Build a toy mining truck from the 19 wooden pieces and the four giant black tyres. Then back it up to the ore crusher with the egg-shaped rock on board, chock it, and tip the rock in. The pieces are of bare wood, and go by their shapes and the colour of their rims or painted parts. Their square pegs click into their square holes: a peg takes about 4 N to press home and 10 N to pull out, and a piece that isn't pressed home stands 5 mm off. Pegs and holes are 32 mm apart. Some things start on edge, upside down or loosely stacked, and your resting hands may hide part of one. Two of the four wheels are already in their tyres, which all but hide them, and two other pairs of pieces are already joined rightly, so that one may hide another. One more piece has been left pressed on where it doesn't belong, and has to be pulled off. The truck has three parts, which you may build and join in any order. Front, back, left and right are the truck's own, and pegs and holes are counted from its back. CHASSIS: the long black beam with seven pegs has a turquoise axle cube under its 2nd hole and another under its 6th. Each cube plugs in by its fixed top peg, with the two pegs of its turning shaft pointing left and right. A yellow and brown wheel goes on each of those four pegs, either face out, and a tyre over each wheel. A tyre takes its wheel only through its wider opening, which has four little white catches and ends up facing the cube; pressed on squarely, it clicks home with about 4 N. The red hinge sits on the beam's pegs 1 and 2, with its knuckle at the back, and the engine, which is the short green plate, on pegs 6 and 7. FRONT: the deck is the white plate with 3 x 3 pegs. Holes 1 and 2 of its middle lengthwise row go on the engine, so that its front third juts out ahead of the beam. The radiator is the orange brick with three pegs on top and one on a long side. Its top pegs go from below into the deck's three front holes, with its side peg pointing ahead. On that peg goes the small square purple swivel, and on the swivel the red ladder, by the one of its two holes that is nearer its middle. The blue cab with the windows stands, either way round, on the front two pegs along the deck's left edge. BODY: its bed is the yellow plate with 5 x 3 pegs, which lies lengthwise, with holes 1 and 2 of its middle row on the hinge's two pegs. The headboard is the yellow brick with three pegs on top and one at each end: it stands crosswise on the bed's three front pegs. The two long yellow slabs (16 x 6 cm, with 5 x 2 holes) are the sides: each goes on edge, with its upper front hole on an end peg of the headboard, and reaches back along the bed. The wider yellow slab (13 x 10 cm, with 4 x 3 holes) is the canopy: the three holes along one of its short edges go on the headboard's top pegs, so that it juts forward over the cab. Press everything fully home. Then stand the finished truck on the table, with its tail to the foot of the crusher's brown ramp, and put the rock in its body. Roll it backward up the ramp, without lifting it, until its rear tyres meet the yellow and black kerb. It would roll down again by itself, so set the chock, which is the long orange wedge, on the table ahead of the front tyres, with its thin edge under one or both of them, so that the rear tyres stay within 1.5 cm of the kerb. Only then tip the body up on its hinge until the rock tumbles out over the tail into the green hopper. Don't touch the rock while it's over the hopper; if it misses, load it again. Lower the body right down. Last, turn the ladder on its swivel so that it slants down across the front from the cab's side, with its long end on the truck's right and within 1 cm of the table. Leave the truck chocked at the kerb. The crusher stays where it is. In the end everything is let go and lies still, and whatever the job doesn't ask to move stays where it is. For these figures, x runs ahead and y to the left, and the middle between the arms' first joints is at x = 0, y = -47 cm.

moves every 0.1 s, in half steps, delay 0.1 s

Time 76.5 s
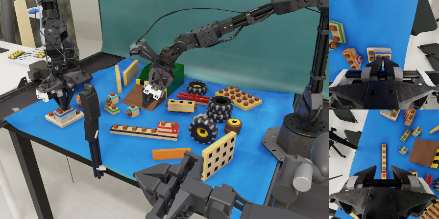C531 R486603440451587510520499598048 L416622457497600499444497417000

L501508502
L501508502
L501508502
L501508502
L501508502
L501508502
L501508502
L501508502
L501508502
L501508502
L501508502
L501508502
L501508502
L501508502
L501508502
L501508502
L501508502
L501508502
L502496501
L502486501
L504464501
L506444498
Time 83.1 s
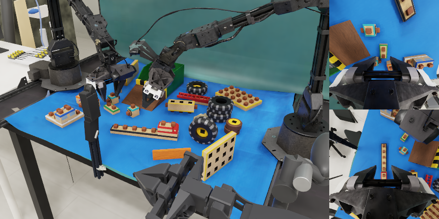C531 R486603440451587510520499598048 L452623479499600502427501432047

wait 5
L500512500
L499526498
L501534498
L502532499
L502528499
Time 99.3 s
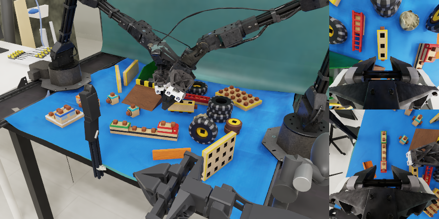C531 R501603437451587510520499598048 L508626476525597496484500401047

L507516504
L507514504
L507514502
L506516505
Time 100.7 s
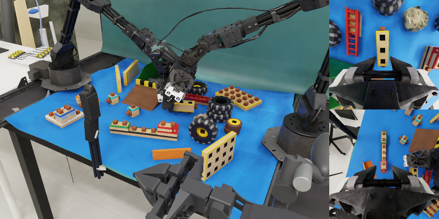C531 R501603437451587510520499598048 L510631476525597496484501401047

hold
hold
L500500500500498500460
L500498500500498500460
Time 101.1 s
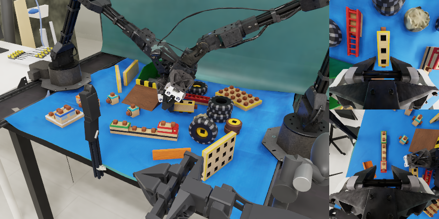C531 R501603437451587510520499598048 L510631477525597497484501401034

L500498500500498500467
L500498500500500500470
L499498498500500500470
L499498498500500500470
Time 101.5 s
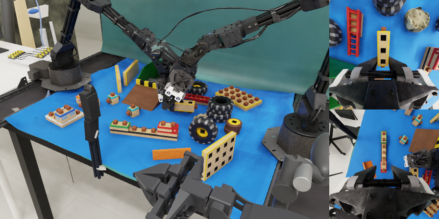C531 R501603437451587510520499598048 L510631477525597497485501401031

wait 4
R533502492
R566502484
R610498475
R637498469
R650500465
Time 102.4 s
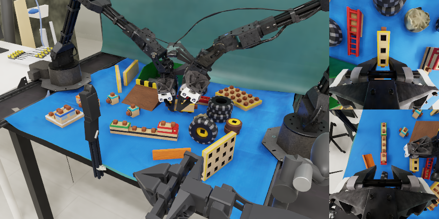C531 R517602433451586510520499598048 L510631477525597497485501401031

R654504464
R621508472
R588510480
R547512488
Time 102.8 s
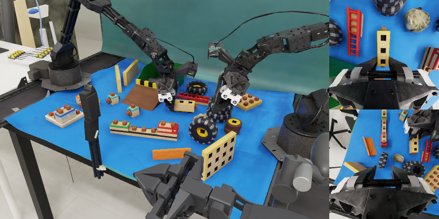C531 R540601428449585511519499598048 L510631477525597497485501401031

R521510494
R508510498
R504510499
R502510499
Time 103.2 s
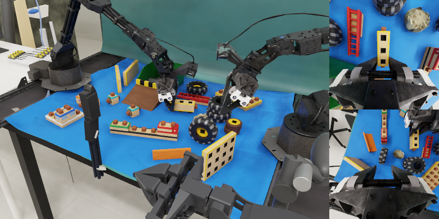C531 R542601428449586511519499598048 L510631477525597497485501401031

R502508499
R502508499
R500506500
hold
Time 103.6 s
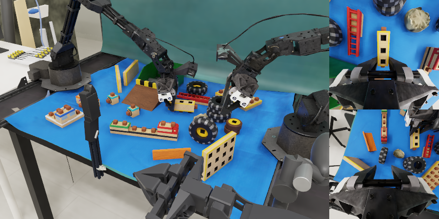C531 R542602428451586510519499598048 L510631477525597497485501401031

hold
hold
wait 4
L500470500504502501490
L498438501506504500490
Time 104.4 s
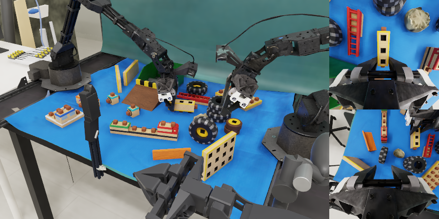C531 R542602428451587510519499598048 L510631477524597498485502401031

L493424498530524503490
L489418493554546505490
L483426491570558510490
L482436489577562512490
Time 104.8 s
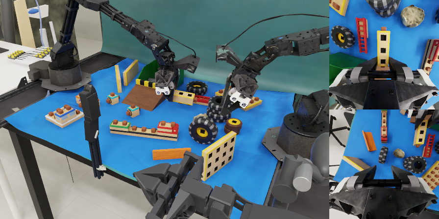C531 R542602428451587510519499598048 L508617477522595524459531414031

L482442495581562513490
L483442499581560513490
L485438498581560511490
L487438498581560511490
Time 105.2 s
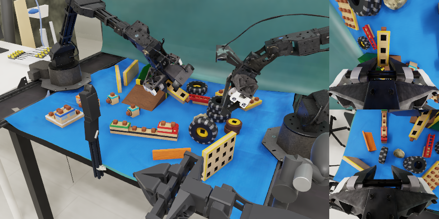C531 R542602428451586510519499598048 L505608477528580554431556454031

L486438496583560511490
L486438496583558511490
L485438498583560511490
L483442499583560511490
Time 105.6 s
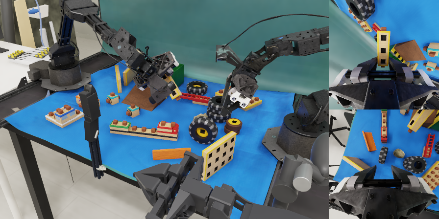C531 R542602428451586510519499598048 L503598476547551572419557513031

L483434499582560509490
L484424494580562507490
L484422494578562508490
L483426493580562509490
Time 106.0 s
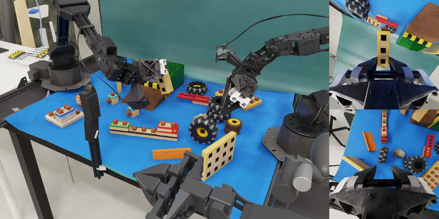C531 R542602428451586510519499598048 L501589474572521566431530565031

L486442496562550506490
L489456497545536503490
L492474500525520501490
L494484500513510500490
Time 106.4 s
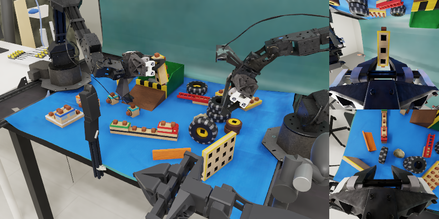C531 R542602428451586510519499598048 L500581473586507551448505586031

L494492502506504500490
L494492502
L494492502
L494492502
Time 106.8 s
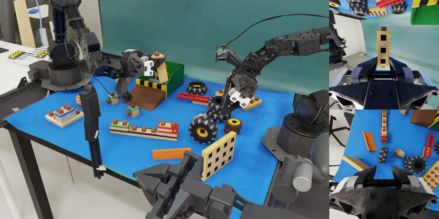C531 R542602428451586510519499598048 L500581473586507550450504586031

L494492502
L497496503
hold
hold
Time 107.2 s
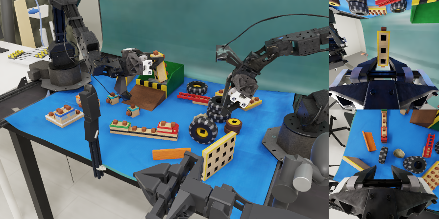C531 R542602428451586510519499598048 L499580474587506550450503587031

hold
R509488503484512496500
R517476507469522495500
R508466527445540491500
R493460540431550492500
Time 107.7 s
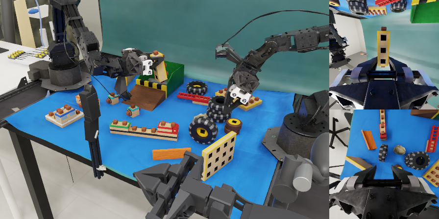C531 R545601429456590501531514594048 L499580474587506550450503587031

R478462551420556491500
R470462553418556491500
R462464555418554491500
R461464558418554491500
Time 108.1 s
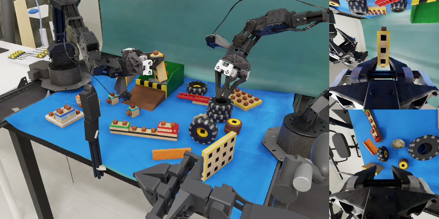C531 R541596439459587472564549560048 L499580474587506550450503587031

R458466561420554491500
R454466562420554491500
R450466563420554493500
R451466565420554493500
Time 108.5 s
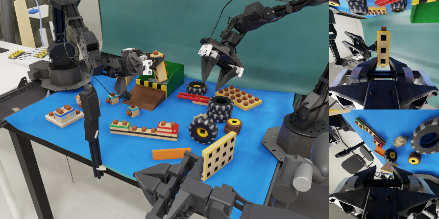C531 R533592449451570448581558503048 L499580474587506550450503587031

R447466568420554493500
R447466572423554494500
R441466574424554496500
R439466577424554496500
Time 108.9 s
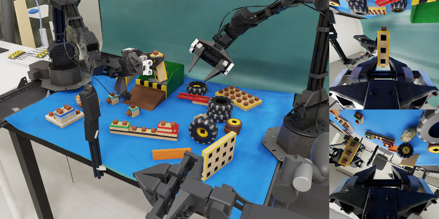C531 R524590462436546439576538448048 L499580474587506550450503587031

R430468580423554494500
R423472586423554494500
R431478569446540500500
R442482551470526503500
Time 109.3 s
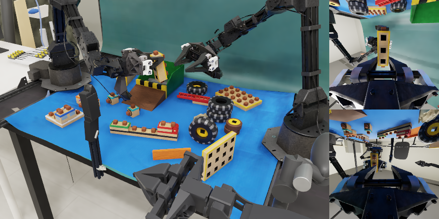C531 R512589476419525447554500416048 L499580474587506550450503587031

R466482525487510504500
R483478507497502505500
R494478500
R498478499502500506500
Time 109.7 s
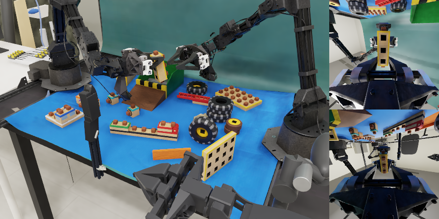C531 R508589479416523450550495414048 L499580474587506550450503587031

R497478497
R497478497
R499480496
R499482496
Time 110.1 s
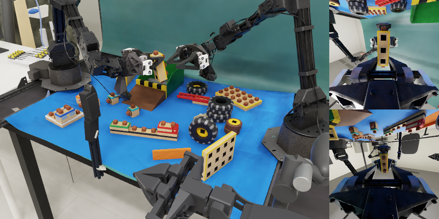C531 R507589479416522450550495414048 L499580474587506550450503587031

R499486498
R499490498
R499492498
R500494500
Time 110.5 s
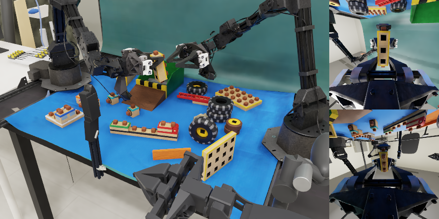C531 R507587479416521450550496414048 L499580474587506550450503587031

hold
hold
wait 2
R489500493501500502500
R477500486504500505500
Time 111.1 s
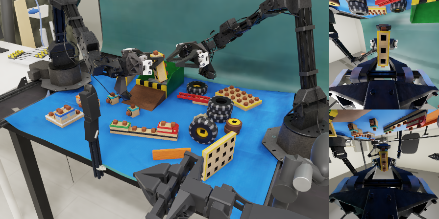C531 R507587479416521450550496414048 L499580474587506550450503587031

R469502480504500505500
R469504480
R474506483502500501500
R486508488
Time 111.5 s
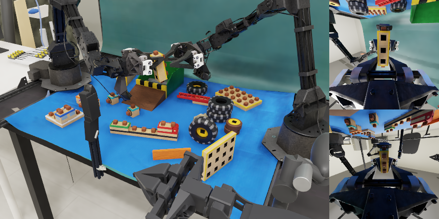C531 R501586476415520450550500414048 L499580474587506550450503587031

R489510491
R489510493
R486510489
R488512489
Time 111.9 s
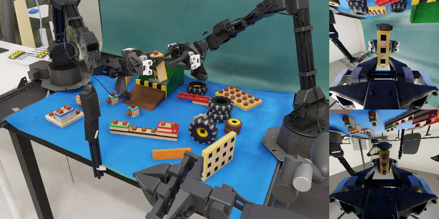C531 R498586474415520451550500414048 L499580474587506550450503587031

R488512489
R491512490
R494514493
R499512496
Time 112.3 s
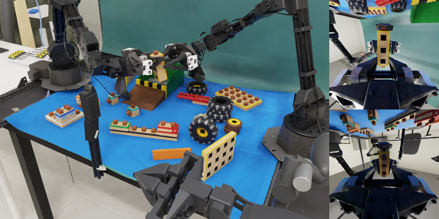C531 R497586473415520451550501414048 L499580474587506550450503587031

R501512498
R502512499
R502512499
R501514498
R502512499
R502512499
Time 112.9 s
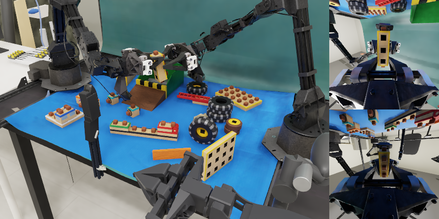C531 R497586473415520451550501414048 L499580474587506550450503587031

R502510499
R500508500
R500506500
hold
